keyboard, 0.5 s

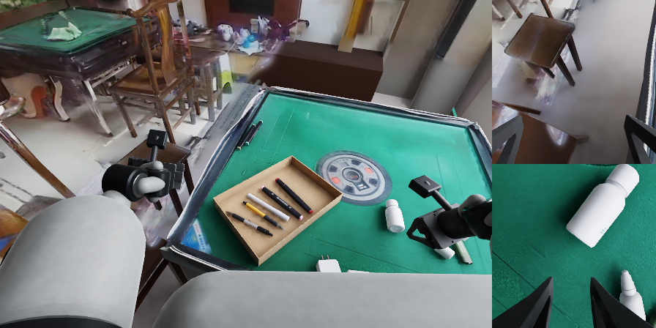R 400 530 287, -14 94 33, 93 1 37, 32. L -245 501 465, -13 66 74, 98 20 -1, 89. Base. Camera 605, -1 72 70, 100 1 0

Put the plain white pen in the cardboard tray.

R> d60 f1 s37 k1 e15 j1
